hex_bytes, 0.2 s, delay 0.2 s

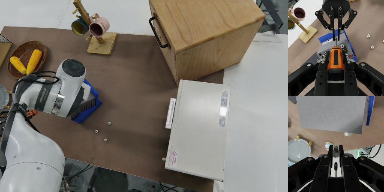R -523 718 277, -64 77 -2, 46 35 -82, 14. L -610 645 198, 62 53 57, 45 36 -82, 25. Camera 924, -17 92 35, 98 18 0

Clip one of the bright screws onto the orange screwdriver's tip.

7F07FF7FA800800800FFF800800800800800800FFF
